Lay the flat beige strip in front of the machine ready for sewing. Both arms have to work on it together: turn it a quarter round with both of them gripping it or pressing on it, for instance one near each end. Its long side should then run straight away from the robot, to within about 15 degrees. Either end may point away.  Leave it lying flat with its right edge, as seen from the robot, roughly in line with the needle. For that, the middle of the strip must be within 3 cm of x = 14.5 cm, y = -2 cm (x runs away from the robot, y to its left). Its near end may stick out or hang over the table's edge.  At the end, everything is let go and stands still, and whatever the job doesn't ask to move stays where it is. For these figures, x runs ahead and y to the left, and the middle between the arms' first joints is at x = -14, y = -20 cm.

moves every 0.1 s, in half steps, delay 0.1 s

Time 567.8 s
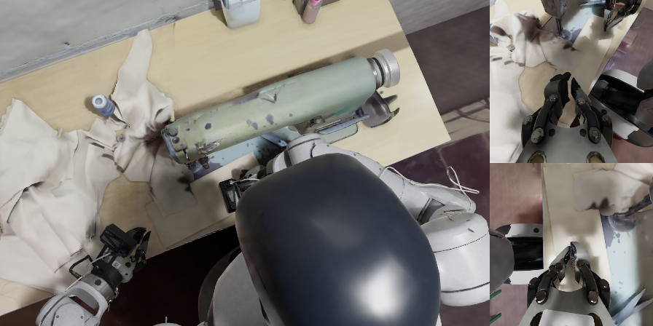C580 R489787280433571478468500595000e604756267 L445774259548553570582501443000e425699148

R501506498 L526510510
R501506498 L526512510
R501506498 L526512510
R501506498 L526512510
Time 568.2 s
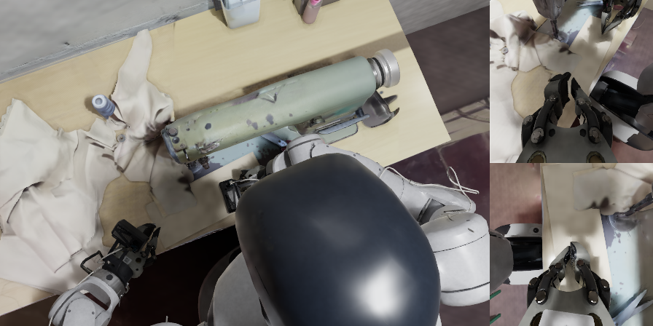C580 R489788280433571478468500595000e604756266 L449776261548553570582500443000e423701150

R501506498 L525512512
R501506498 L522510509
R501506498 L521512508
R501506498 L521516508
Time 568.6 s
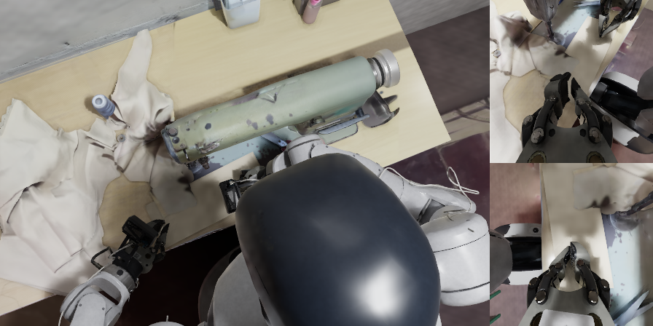C580 R489789280433571478468500595000e604756266 L454779263548553570582500443000e422703152

R500506500 L519518507499502497500
R502506501e508494507 L515518506
R501504498e508494507 L512516507
R504506501 L512514507
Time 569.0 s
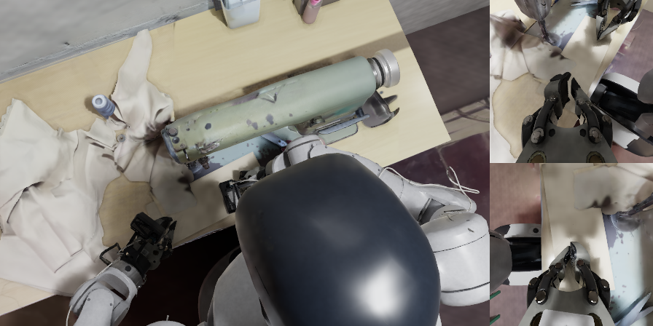C580 R489789280433571477468500595000e605756267 L458782265549552569582499442000e420705154

R504506501 L510514506
R504506501 L507512503
R502504501 L504512501
R502504501 L502514501
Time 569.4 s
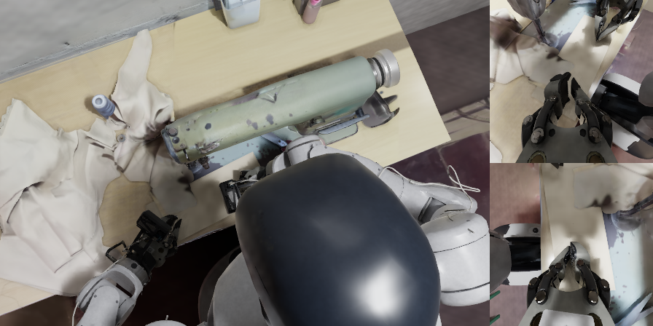C580 R489790280433571478468500595000e605755267 L460784266550552569581499442000e420707156

R502504501 L501514503
R502504501 L502512501
R502504501 L500510500
R502504501 L500510500
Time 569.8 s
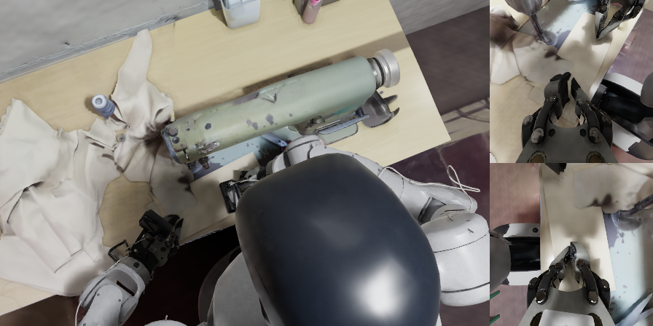C580 R489790280433571478468500595000e605755267 L460786266550553569581499442000e420709156

L499508502
R503504499 L501508503
R503504499 L499508502
R503504499 L500510500
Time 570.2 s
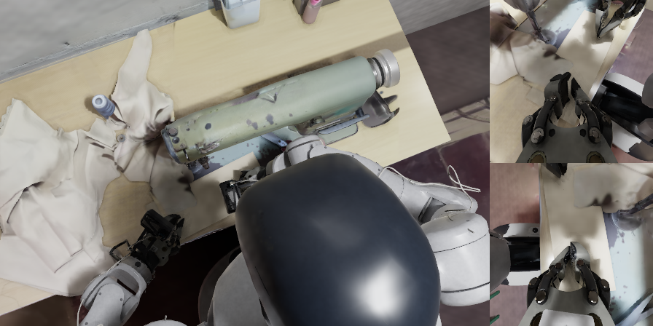C580 R489790280433570478468500595000e605755267 L461787266550553569581499442000e420710157

R502504501 L498510499
R502504501 L500508500
R500504500 L498508499
R500504500e506496507 L498510499
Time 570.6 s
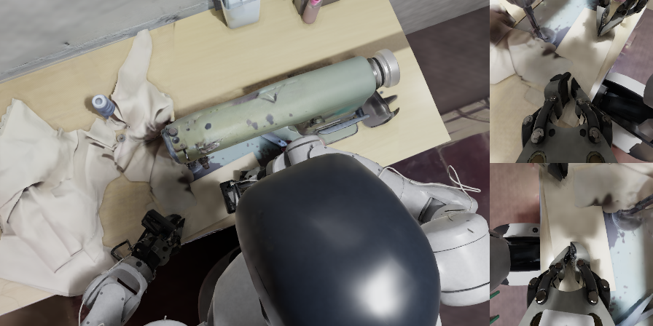C580 R489790280433570478468500595000e605755267 L461788266550553569581499442000e420711157

R502504501e508494507 L498510499
R502506501502500501500 L500510500
R502506501 L499508497
R503506499 L499508497
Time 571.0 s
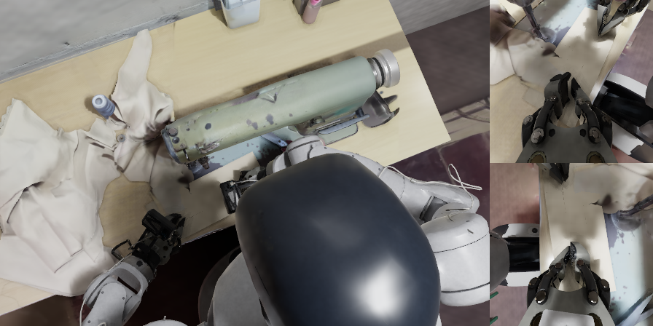C580 R489790280432570478468499595000e606755268 L461789267550552570582500442000e421712157

R503504499 L498508495
R503504499 L498506495
R503504499 L498506495
R503504499 L498508495
R503504499 L498506495
R503504499 L498506495
R502506490 L490508503497504501500
R501508481499504497500 L481510510497510501500
R499510474 L470510516499512502500
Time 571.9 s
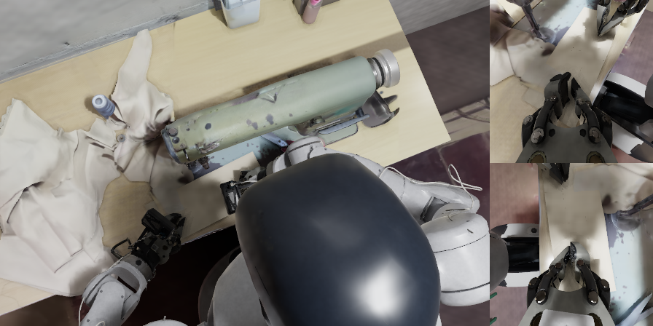C580 R489790280432570480470498595000e606755267 L460789268553552567579499439000e420713159

R499510470 L469512514499508504500
R497510469499502497500 L468512516499506504500
R495510468 L470512516497508503500
R495510464496502499500 L467512519499510504500
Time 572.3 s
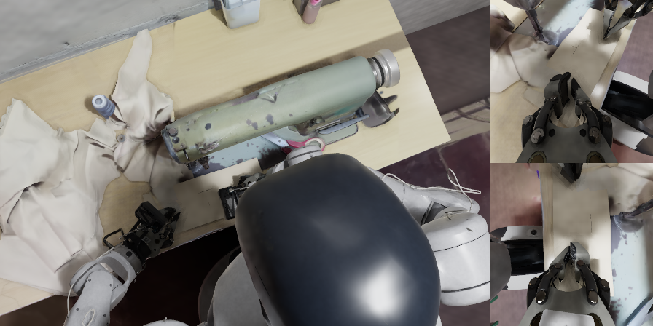C580 R488790276431570482472497596000e606756264 L457789271558551564575498433000e417715163

R497510469 L470512516498508506500
R493510467497502497500 L471512519498508506500
R491510469 L472512521499508504500
R488510465499502497500 L471512525499508504500
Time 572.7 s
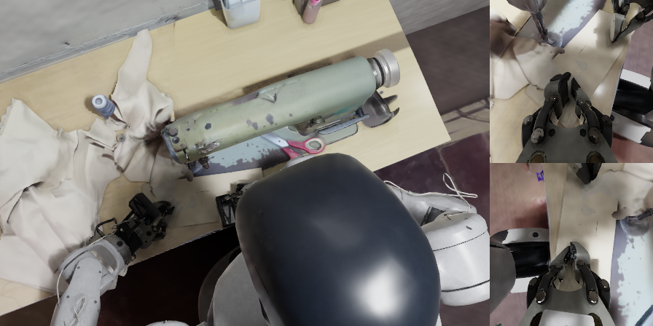C580 R486790271430570483474498597000e605757262 L453789275563551559569499428000e414717169

R491510473 L475512520499508504500e483504534
R488510470496502499500 L477512521498508506500e479500537
R486510471 L479512522498510506500
R482510469497502497500 L477512525498510506500
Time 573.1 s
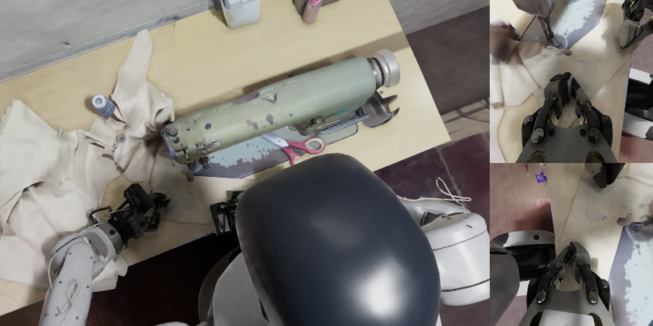C580 R482790267430569484476498597000e602758259 L451789279567551554563499423000e412719175

R486512475 L481512522499506504500
R485510477497502497500 L483512521499506504500e483498538
R483512478499504497500 L485512522499508504500e479494543
R477510476e475510475 L482512523498510506500
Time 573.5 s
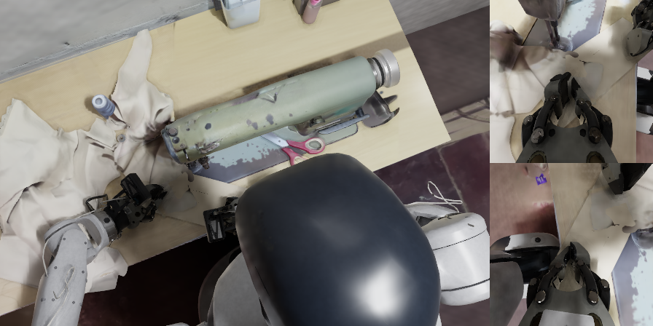C580 R479790264429570486479497598000e599759257 L449789284570551550559499419000e410722182

R481510478497502497500e476508478 L484512519499510504500
R480510479 L488512521499508504500
R478512481497504497500 L489512524499508504500e486496542
R475512482 L489512524499508504500e484492545
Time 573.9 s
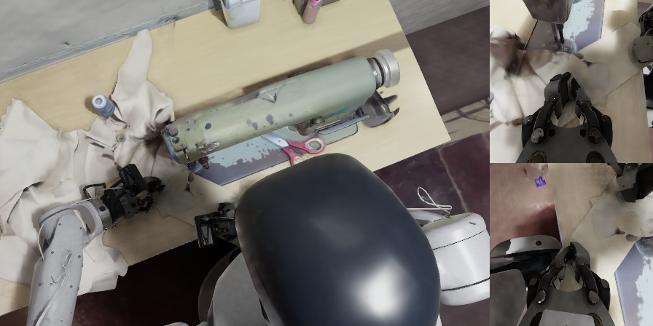C580 R474790261429569487481498598000e594761254 L448789289574550545553499415000e409724189

R479512483499502497500 L488514519498510506500
R478512485 L492512521498510506500
R475512486500502496500 L494512521499508504500
R473512485500504496500 L492512521499508504500
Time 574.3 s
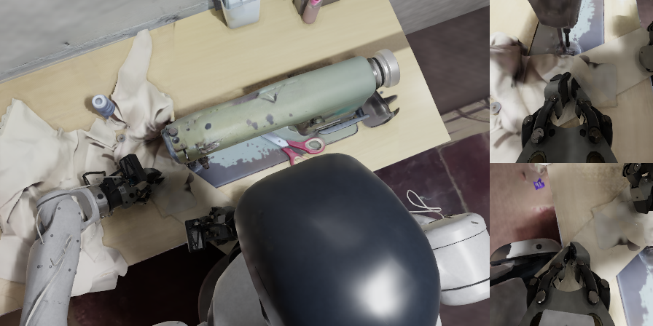C580 R468790259429569489483498598000e589762253 L448789293577551540546499411000e407723197

R475512486 L493512519499510504500
R485512490 L494512510498506506500
R486512492497502497500 L495512509498506506500
R483512493 L496512511499506504500e492486531
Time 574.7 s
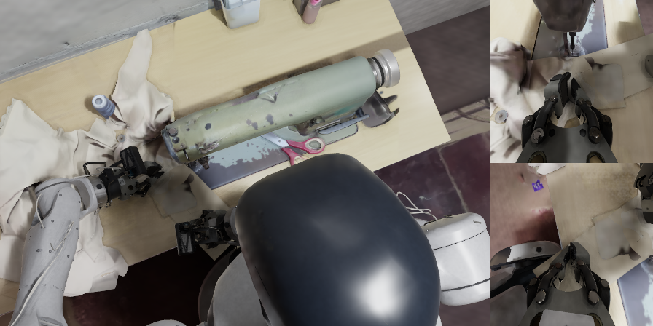C580 R464790258429569490485498599000e585762252 L448789296578551535542499409000e405721204

R481512493 L497512514499506504500
R483512493500502496500 L498512512499506504500
R484512492 L498512510499506504500
R486512492 L497512507499506504500
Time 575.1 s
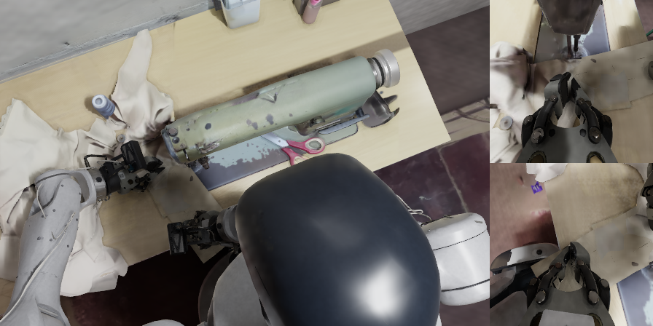C580 R460790258429570491487498599000e581762251 L448789299580551532538499407000e405719210

R492512493 L498512506500504504500
R494512493499500497500 L497512503500504504500
R493512495 L499512504e496484522
R491512495 L499512504499504504500e495480524
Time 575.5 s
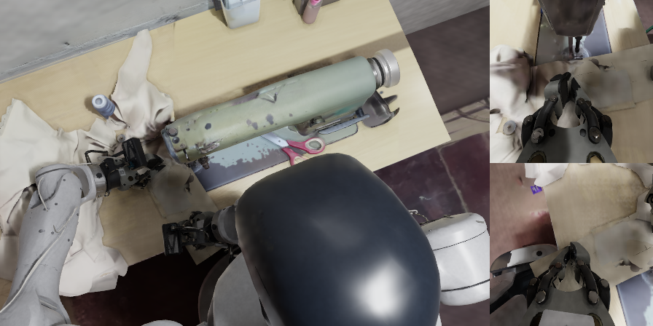C580 R457790258428569492487499599000e578762251 L449789300581551530535499406000e404718213

R491512495500502496500 L497512501498504506500
R493512495e489500489 L496512500
R496512494 L497512501499502504500
R496512494 L497512501e498486523
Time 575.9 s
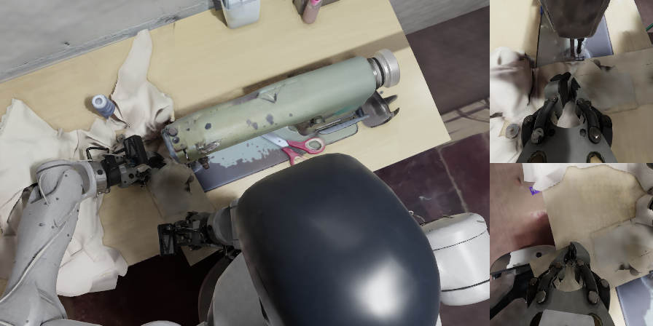C580 R455790258429570493488498599000e576762250 L449789301581551528533499406000e404715216

R496512494 L497512501499504504500e497480525
R495512496 L496512499499504504500
R497512497 L496512500
R497510497 L497512501499502504500
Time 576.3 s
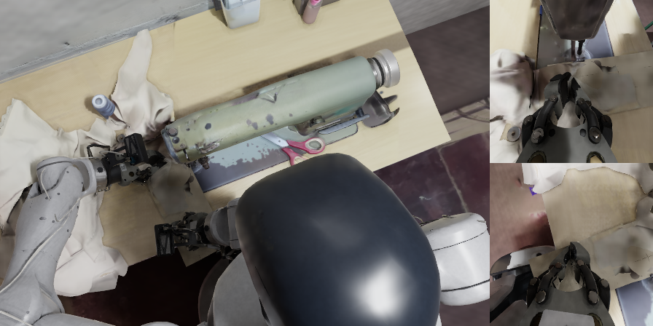C580 R454790257429570493488498599000e575762250 L449789302582551527532499405000e404713220

R497510497 L497512501499504504500e498486521
R495510496499502497500 L497512501e498482523
R495512496 L498512499500504506500
R495510496 L498512499500504504500
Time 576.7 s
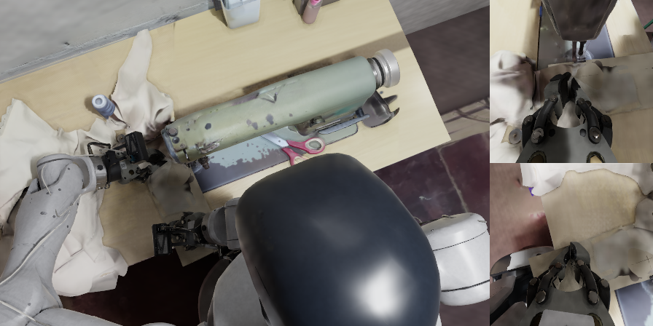C580 R452790258429570493489498599000e573762250 L450789302582551525530499405000e404712222

R498510495 L498512499
R500510496 L498512499
R501510496 L496512499e500490511
R502510494 L497512497e498490510
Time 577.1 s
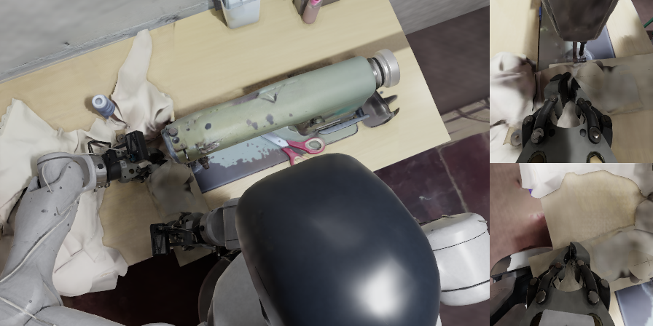C580 R451790258429570493489498599000e573762250 L450789303583551525529499404000e404711223

R504510495 L497512497
R504510495 L497512497
R504510495 L497512497
R504510495 L497512497
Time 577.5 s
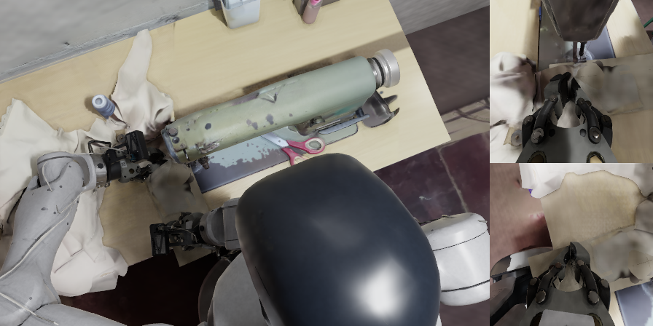C580 R451790258429570493489498599000e572762250 L450789303583551525529499404000e403710224

R504510495 L497512497
R497498497 L502500501
R489486500 L506488507
R504454506498500499540 L496458500499500504540
R521424512499500502540 L486432492499500502540
R541406527500500504540 L467416485501500503540e475438465
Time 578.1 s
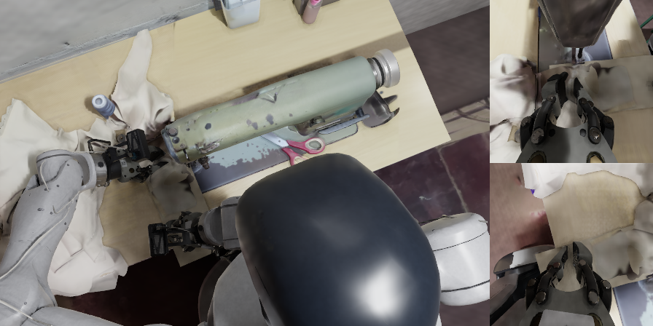C580 R454784258431572492488500599029e572762250 L449783302581554524529498404029e401705221

R556410532501500503540 L459416478500500504540e476434463
R565414538501502503540 L451422470499500508540
R568416539500502504540 L450426468499500508540
R561430537501502503540 L456436470499500508540
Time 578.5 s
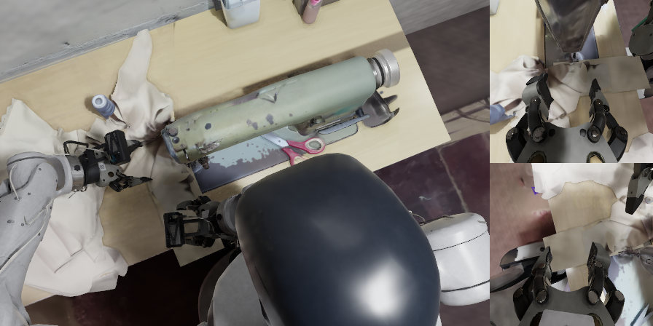C580 R466768264430571492488500599084e576762253 L440769296578558523529498404084e398693215

R552442533503502503537e528496545 L460446476500500506537
R527464519501502503523e521496540 L479468488501502503523
R511486515504502501509 L493488497501502503509
R500494504 L502496501
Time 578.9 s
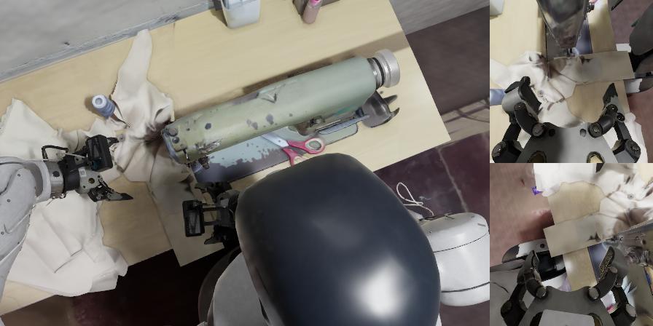C580 R473761267430571493489499599121e580761257 L434763293576560522529499404120e397683212

R497494501 L504496501
R497494501 L504496500
R497494501 L504496500
R497494501 L502498501
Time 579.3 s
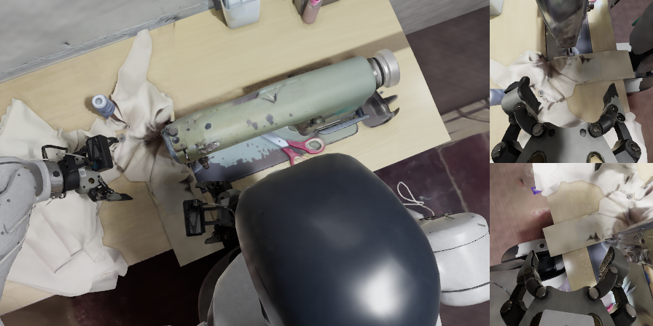C580 R473761268430571493489499599121e580761258 L434762293577560522529499404120e397683212

L502498501
hold
hold
hold
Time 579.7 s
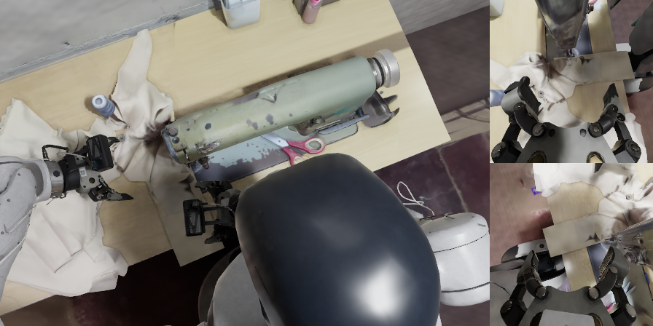C580 R473761268430571493489499599121e580761258 L435762293577560522529499404120e397683212

hold
hold
hold
hold
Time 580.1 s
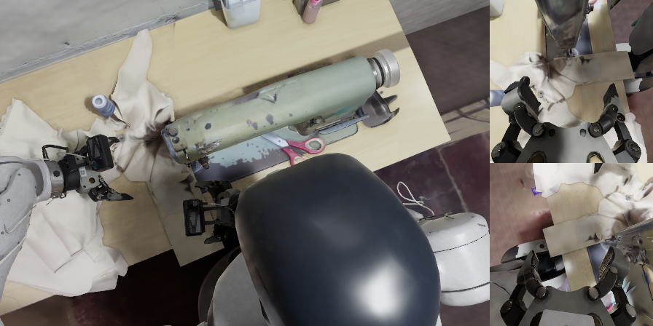C580 R473761268430571493489499599121e580761258 L435762293577560522529499404120e397683212

hold
hold
hold
hold
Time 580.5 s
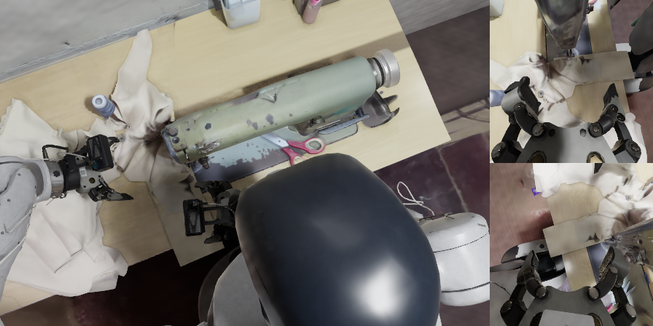C580 R473761268430571493489499599121e580761258 L435762293577560522529499404120e397683212

hold
hold
hold
hold
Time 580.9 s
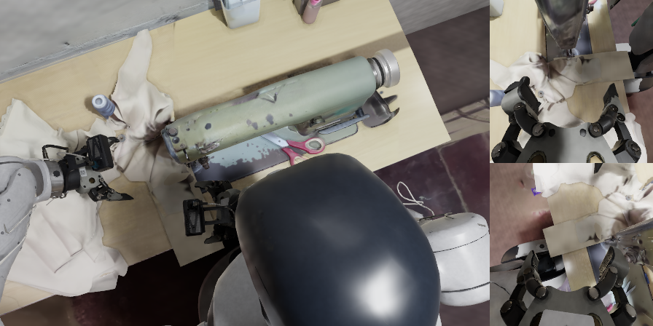C580 R473761268430571493489499599121e580761258 L435762293577560522529499404120e397683212

done
